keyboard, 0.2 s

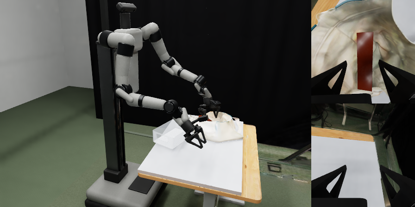R 230 589 1036, 63 65 -41, -37 -21 -90, 89. L 362 628 1450, 15 94 -31, -92 2 -40, 84. Base. Camera 726, 0 34 94, 100 0 0

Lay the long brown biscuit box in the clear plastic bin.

L> a3 f29 w2 x5
